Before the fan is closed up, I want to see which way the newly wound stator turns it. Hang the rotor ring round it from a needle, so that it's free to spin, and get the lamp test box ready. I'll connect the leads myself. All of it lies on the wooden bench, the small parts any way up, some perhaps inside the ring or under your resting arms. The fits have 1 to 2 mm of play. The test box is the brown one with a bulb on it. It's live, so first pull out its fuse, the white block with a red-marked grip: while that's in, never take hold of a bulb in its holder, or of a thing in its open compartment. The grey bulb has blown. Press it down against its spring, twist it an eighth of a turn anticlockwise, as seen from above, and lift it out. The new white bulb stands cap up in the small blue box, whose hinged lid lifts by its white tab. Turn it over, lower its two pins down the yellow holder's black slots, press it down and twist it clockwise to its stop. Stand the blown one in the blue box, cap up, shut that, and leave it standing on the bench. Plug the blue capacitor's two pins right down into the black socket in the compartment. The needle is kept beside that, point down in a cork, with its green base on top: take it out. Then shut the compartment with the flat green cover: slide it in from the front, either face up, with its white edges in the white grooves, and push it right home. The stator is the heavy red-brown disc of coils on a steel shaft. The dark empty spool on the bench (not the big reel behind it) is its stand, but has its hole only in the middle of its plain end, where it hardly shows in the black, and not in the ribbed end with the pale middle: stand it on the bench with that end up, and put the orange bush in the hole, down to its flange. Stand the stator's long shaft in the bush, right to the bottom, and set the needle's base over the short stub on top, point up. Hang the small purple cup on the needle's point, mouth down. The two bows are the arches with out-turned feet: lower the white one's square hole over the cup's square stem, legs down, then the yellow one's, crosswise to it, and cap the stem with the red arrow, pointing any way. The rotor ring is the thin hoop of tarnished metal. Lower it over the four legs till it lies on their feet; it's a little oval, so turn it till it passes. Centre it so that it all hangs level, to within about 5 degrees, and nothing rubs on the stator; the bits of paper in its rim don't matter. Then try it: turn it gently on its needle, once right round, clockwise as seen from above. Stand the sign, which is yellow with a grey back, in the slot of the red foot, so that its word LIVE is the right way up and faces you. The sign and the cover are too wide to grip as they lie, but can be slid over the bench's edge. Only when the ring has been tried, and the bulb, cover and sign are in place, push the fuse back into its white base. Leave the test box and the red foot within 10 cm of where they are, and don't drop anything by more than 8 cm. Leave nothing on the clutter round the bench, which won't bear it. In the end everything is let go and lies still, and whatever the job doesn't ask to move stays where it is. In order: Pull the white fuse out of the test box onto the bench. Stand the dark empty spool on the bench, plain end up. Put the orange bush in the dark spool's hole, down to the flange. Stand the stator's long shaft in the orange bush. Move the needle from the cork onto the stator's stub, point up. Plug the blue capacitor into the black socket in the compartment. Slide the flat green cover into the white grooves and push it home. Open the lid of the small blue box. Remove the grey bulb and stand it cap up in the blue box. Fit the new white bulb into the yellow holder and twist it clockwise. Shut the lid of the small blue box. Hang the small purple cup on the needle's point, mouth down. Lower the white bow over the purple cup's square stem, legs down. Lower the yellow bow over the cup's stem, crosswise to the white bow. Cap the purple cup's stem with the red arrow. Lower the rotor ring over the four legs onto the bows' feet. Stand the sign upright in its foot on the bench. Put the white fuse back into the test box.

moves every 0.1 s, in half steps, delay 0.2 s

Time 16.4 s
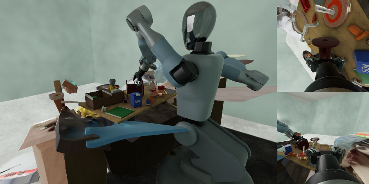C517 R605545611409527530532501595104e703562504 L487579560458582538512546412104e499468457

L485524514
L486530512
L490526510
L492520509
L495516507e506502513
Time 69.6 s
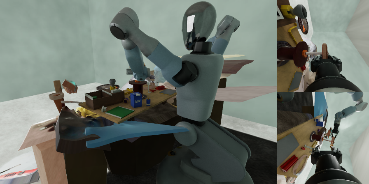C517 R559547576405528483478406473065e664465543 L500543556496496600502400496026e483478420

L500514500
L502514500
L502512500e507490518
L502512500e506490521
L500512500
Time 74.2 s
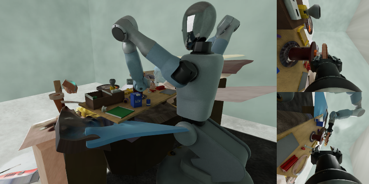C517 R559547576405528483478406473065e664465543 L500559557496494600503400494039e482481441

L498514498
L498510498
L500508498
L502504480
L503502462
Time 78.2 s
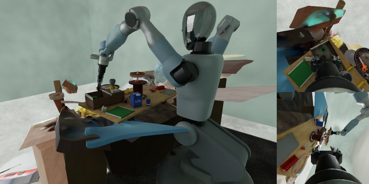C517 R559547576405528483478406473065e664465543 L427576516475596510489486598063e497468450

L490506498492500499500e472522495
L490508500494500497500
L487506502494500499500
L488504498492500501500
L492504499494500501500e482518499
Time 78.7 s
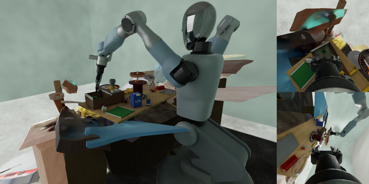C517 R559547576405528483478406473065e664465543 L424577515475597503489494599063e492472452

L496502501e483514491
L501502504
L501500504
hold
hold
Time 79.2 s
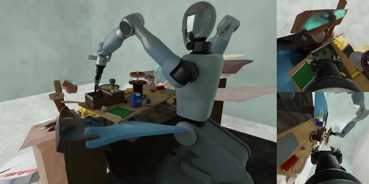C517 R559547576405528483478406473065e664465543 L423578515475597501489496599063e490475453

L498514502
L496526499
L493540495500502500500
L491542492e477522494
L493538493e477524492
L498530500
L498522502
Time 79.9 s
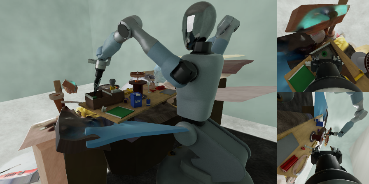C517 R559547576405528483478406473065e664465543 L421586514474597501490496599063e487478453

L494518499
L494516499
L496510497
L494510497
L494512497
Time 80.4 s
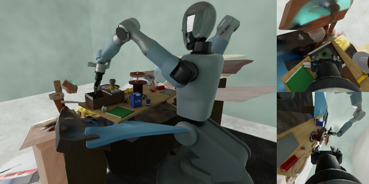C517 R559547576405528483478406473065e664465543 L421589514475597501490496599063e485481453

L495516495
L494510497
L496504497
L496500497
L498500498500500500460
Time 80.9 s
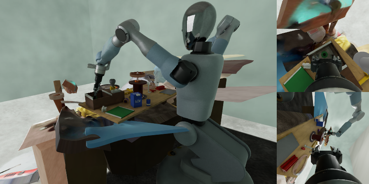C517 R559547576405528483478406473065e664465543 L420592514475597501490496599063e485482454

L498500498500500500460
L498500498500500500460
L498500500500500500463
L498500500500500500463
L500500500500500500463
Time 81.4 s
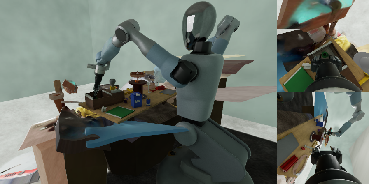C517 R559547576405528483478406473065e664465543 L420592514475597501490496599039e485482454

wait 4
R482492497493498503494 L500484500
R465486493485494505494 L500468500
R445484490478490508500 L498448502
R435482488476490510500 L500438502
R457488490484494507500 L499454504
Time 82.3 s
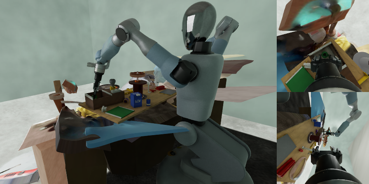C517 R552544576405522477482403481060e663467548 L420587514475597501490497599039e486480453

R456490486482494507500e472512540 L503456505
R442486481474490507500e463520554 L509448504502500498490
R456494484481492505500 L504454509e499494482
R469492490485492505500 L526462513508498491490e495496473
R469486490480490509500 L554466516513494482490
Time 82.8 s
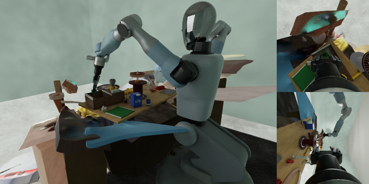C517 R539540573406510467490401499060e658473561 L421575514476597502489495599039e488476449

R473488493482492509500 L551464520513496486490
R480490496487494506500e474512528 L551466520513496486490
R484490497489494506500e471506523 L563466522516494481490
R486494497489494504500 L559464519516494481490
R492498499493496503500 L559462523515494483490e514482480
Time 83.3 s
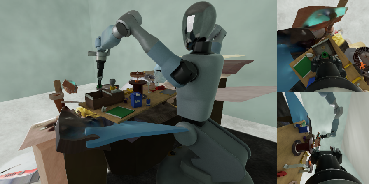C517 R534537572408500461495401511060e656478567 L433568517490599512482487598039e488474443

L562462528516494481490e517480485
L554462524513494484490
L553464524513494482490
L558460529516494481490
L553460530515494483490
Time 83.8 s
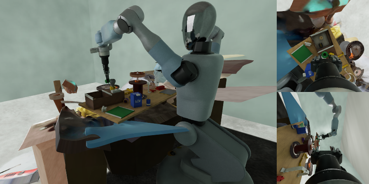C517 R533537572409498460496401514060e654479569 L448559523505597525473478594039e490471437

Re490494500 L555462533513494482490e510488492
Re490492498 L559462533514494480490e511488494
L551464530513494482490
L553466530513494482490
L559466535514494480490
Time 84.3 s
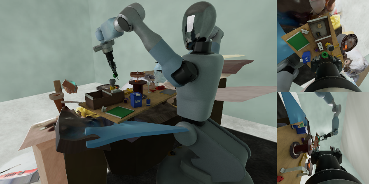C517 R533537572409498459496401514060e653479569 L461550531520590538463471588039e490470433

L559466535514494480490
L559470533513494482490
L565472532514492480490e507492483
L569472531514494480490e509492485
L564482526512494482490
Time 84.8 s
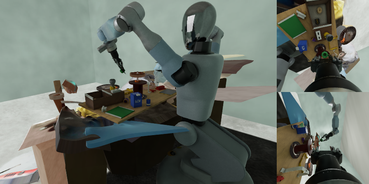C517 R533537572409498459496401514060e653479569 L477542541533579552450468580039e490470429

L568486527512492482490
L574484526513494482490
L550488513508498489490
L548496513506498489490
L563494524511494484490
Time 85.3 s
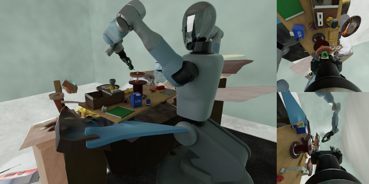C517 R533537572409498459496401514060e653478569 L490539547539569561440468574039e490470424

L579496523512494482490
L551498509506498489490
L551498511506498489490
L560496525511492484490
L579504525512494482490
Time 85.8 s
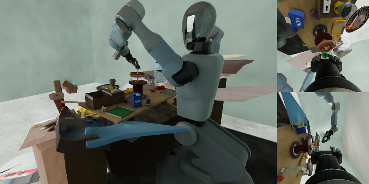C517 R533537572409498459496401514060e653478569 L501538552543559569433470568039e489471422

L553506510506498489490
L550504513506498487490
L552498526509496483490
L559506523507498485490
L547504519506498489490
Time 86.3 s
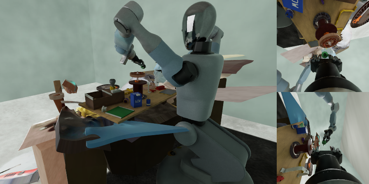C517 R533537572409498459496401514060e653478569 L516539558546546576425474560039e487473422

L537502511503500492490
L529500509503500492490
L526498511503498492490
L527500509503500494490
L523498508503500496490
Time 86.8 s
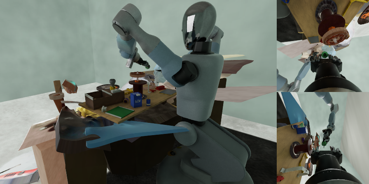C517 R533537572409498459496401514060e653478569 L522540561546540579421477558039e486475424

L519498508501500496490
L519498506501500496490
L517500505503500496490
L517500505
L517500505501502496490
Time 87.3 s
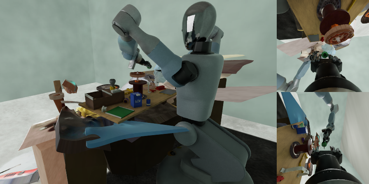C517 R533537572409498459496401514060e653478569 L525540563547538580420479556039e485475425

L513496505
L508498501
L506496501
L506496501
L506496501
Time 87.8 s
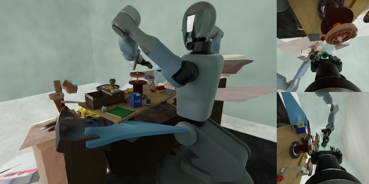C517 R533537572409498459496401514060e652478569 L527540564548537580420480557039e485476426

L506496501
L504498501
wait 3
R485500493
R470500486
R467498480
R473500481
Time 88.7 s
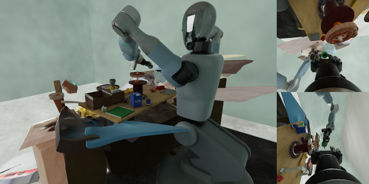C517 R531537571408498460496401514060e651478570 L527540564548537580420480557039e485476426

R478500486
R482500488
R484498489
R491498492
R493500495
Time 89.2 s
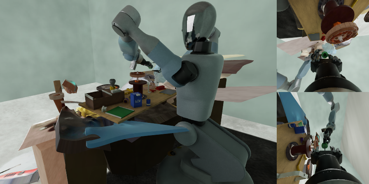C517 R525536568409498460496401514060e647478571 L527540564548537580420480557039e485476426

R491500494
R489498494
R489498492
R489500492
R495500495
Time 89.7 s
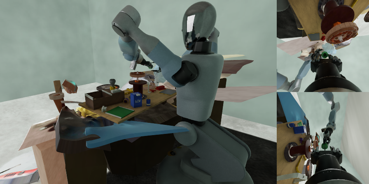C517 R523536567409498460496401514060e645477572 L527540564548537580420480557039e485476426

hold
R498500498498500500460
R498500498498500500460
R500500498498500500460
R500500498500500500463
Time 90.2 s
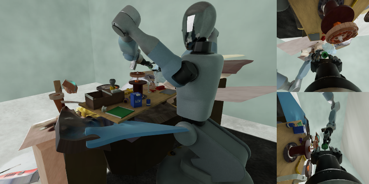C517 R522536567409498460496401514039e644477572 L527540564548537580420480557039e485476426

R500500498500500500463
R500500498500500500462
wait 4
L500498500502498500518
L500498500502498500518
L500500500500500500516
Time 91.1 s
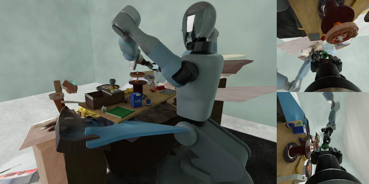C517 R522536567408498460496401514039e644477572 L527540564548536580420480557039e485476426

L498500500500500500505
hold
hold
hold
R492498501509498498490 L491494484
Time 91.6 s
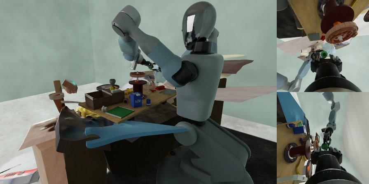C517 R522537566409498460496401515039e644476571 L527539564547536580420479556055e485476425

R484498499517494495490 L481488470
R476498496528490493490 L468480455
R474498495534490492490 L463476446
R482496497523494496490 L474482467
R484496497519494495490 L464482483502494498500
